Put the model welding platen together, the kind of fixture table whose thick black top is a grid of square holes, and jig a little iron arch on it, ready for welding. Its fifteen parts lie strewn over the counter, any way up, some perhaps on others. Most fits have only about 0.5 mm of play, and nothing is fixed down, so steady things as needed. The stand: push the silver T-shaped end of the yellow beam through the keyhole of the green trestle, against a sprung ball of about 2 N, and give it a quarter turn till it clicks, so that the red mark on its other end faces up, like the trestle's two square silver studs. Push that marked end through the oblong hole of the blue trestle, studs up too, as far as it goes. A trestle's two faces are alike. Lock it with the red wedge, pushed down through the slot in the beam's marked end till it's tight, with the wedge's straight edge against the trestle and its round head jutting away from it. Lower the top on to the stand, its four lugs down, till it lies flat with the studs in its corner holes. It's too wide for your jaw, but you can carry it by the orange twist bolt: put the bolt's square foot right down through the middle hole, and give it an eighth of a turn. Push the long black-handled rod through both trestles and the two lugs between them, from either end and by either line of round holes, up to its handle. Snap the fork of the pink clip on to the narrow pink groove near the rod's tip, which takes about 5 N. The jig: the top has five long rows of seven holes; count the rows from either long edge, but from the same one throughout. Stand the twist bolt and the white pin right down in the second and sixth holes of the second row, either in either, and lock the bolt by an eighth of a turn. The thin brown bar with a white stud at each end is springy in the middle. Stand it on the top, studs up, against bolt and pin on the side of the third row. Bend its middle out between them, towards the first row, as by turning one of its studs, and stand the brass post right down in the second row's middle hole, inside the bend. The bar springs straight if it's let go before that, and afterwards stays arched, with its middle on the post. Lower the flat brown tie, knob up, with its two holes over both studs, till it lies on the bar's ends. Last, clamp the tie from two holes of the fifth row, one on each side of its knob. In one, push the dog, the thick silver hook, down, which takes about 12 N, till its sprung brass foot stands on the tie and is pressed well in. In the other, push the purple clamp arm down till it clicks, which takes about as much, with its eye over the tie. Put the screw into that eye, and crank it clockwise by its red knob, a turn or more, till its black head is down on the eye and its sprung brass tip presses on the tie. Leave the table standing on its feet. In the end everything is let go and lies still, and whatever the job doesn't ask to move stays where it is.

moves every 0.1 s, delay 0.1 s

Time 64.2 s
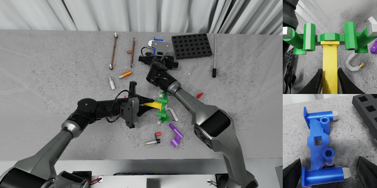C568 R519677370513563576598501483072 L509654303593533519494562421018

R495502497 L502497499
R496501497 L503496499
R496500497 L503496499
R496500497 L503496499
R497502496499495499500 L503496499
R498503495499490499500 L503496499
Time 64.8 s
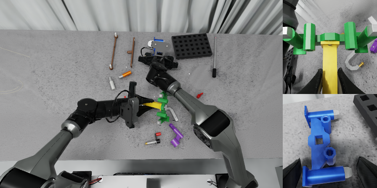C568 R518678370512564576599501484072 L509655302593533519494562422018

R498503496500491499500 L503496499
R502499499500495500500 L502495501
R506496502 L500494504
R509495503 L500494504
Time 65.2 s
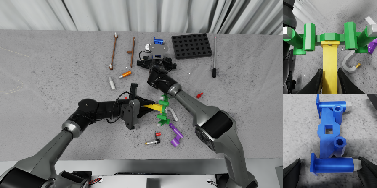C568 R516680368505564576600500493072 L509655301593533516491562422018

R509495503 L500494504
R509495503 L500494504
R509495503 L500494505
R508496503 L500494505
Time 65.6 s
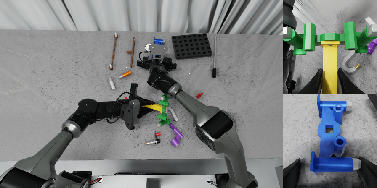C568 R516680368505565576600499494072 L509655301593533516491562422018

R508496504 L499495506
R506496504 L499495506
R504496503 L499496505
R501497501 L499497505
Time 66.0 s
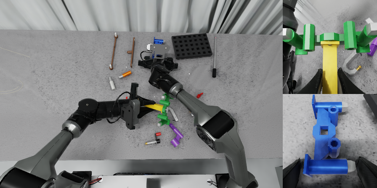C568 R518680368506565576600499492072 L510654301593532516492562422018

R499497500 L498498504
R499497500 L498499504
R499498500 L498499505
R499498500 L498499505
L498500505
R499499500501500500460 L498500505
R499499500501500500460 L498500505
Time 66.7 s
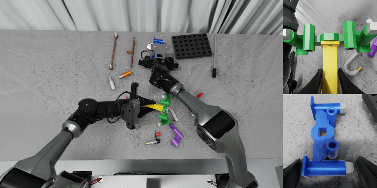C568 R518679368506565576600500492058 L510654301594532516492563422018

R500499500500500500460 L498500505
R500500500500500500460 L498500505
R500500500500500499460 L498500505
R500500500500500499460 L498500505
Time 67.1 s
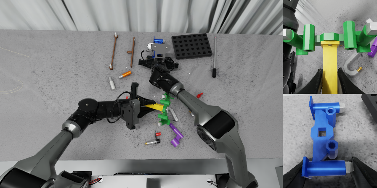C568 R518679369506564576600500492054 L510653301594531516492563422018

R500490500 L498500505
R501480501 L498500505
R500469499501498499490 L498500505
R498460496502496498490 L498502504
